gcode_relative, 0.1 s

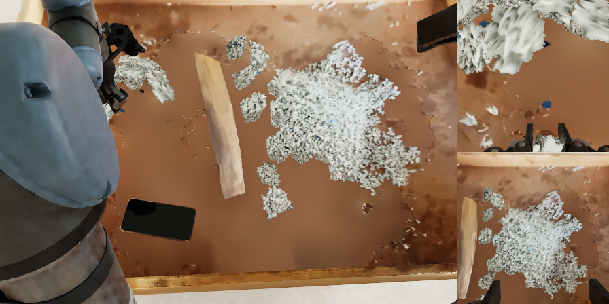R 380 -307 433, 49 0 -87, 1 -100 1, 88. L 580 222 44, -1 0 -100, -67 -74 0, 28. Camera 67 6 767, 46 -6 -89, -7 -100 3

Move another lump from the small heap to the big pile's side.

T1 G91 G1 X0.0 Y0.0 Z0.0 A0.0 B0.0 C0.0 S87.6
T2 G91 G1 X6.6 Y-17.6 Z15.3 A0.0 B0.0 C0.0 S0.0
